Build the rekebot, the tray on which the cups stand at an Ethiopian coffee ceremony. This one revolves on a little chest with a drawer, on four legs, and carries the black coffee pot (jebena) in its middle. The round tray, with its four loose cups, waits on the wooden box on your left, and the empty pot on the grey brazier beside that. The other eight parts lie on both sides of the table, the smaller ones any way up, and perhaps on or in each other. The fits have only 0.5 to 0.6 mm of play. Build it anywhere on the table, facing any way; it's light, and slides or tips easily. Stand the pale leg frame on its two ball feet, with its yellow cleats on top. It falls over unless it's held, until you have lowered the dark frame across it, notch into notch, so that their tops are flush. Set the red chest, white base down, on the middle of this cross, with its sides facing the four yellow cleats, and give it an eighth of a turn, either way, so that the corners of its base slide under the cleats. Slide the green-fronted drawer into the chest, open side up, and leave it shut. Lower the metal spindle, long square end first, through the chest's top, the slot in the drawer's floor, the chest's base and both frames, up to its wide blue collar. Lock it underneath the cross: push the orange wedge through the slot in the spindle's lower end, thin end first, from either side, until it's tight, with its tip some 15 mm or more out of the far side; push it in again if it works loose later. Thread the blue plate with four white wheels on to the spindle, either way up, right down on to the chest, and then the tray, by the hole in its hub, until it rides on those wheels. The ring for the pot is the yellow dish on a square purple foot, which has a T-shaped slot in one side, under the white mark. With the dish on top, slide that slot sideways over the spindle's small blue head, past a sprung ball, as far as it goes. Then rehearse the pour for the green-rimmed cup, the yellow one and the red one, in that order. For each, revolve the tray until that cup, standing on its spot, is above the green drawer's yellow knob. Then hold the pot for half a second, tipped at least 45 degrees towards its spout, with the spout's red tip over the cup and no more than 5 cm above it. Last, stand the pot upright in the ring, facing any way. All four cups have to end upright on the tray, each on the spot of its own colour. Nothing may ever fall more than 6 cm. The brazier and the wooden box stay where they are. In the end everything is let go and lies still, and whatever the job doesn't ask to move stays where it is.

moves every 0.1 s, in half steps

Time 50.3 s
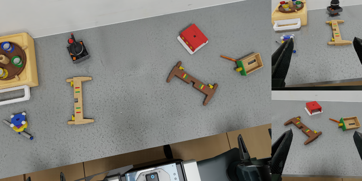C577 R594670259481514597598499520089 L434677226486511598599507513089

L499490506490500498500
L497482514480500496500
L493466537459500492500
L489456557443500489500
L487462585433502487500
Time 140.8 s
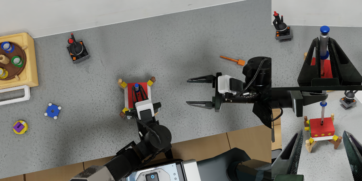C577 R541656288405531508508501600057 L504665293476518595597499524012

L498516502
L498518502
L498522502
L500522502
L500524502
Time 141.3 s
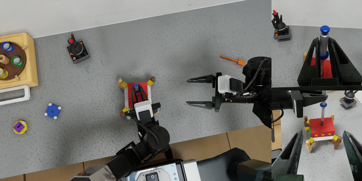C577 R541656288405531508508501600057 L503665294476516596597496525012

L500524502
L500524500497502505500
L500524500496502507500
L500524500495502507500
L500524500495502505500
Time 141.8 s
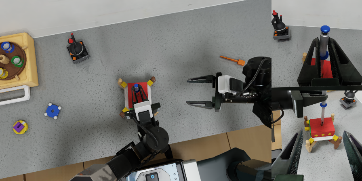C577 R541656288405531508508501600057 L503665294476515596597495525012

L500524500495502507500
L500522500495502507500
L500522500495502507500
L500522500495502507500
L500522500495502507500
L500520500495502505500
L500520500495502505500
L500520500495502507500
L500522500495502507500
L500520500495502507500
L500520500495502507500
L500510498495502505500
L503500496497500504500
L503486496
L500474498
L493464505
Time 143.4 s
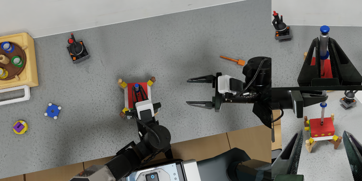C577 R541656288405531508508501600057 L504665294476518596597500524012

L486458509502500498500
L489464506
L493468503505498493500
L500482498503498495500
L503490496
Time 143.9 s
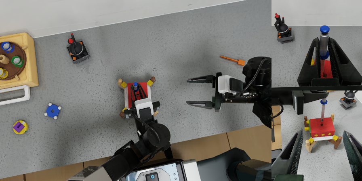C577 R541656288405531508508501600057 L503664294476519595597502524012

L505494497
L504490499505500495500
L502486498503500495500
L500486500
L500484500
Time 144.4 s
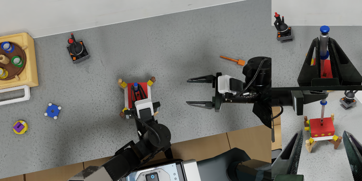C577 R541656288405531508508501600057 L503664294476519595597502524012

L500484500505500495500
L500482500505500495500
L500488498
L500494498
hold
hold
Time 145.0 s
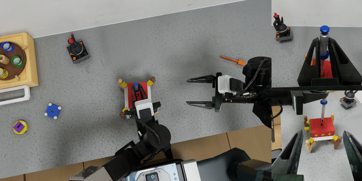C577 R541656288405531508508501600057 L503663294477518596597500524012

hold
hold
hold
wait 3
L502504498
L507506497
